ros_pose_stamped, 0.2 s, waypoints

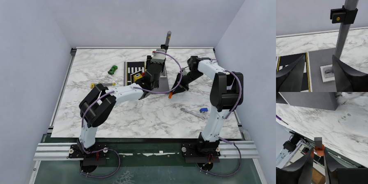R 322 -178 78, -10 61 -78, -36 -76 -54, 16. L 449 -64 226, 99 -14 1, -14 -99 0, 48. Camera -108 40 840, 49 -1 -87, -1 -100 0
right_pose: {position: {x: 0.3220, y: -0.1778, z: 0.0783}, orientation: {x: -0.931, y: 0.157, z: 0.107, w: 0.310}}
right_gripper: {position: 0.0156}
left_pose: {position: {x: 0.4491, y: -0.0636, z: 0.2260}, orientation: {x: 0.702, y: -0.048, z: 0.709, w: 0.051}}
left_gripper: {position: 0.0476}

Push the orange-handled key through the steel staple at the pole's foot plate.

right_pose: {position: {x: 0.3223, y: -0.1780, z: 0.0783}, orientation: {x: -0.931, y: 0.156, z: 0.108, w: 0.311}}
right_gripper: {position: 0.0000}
left_pose: {position: {x: 0.4074, y: -0.0810, z: 0.2231}, orientation: {x: 0.706, y: -0.038, z: 0.707, w: 0.026}}
left_gripper: {position: 0.0475}
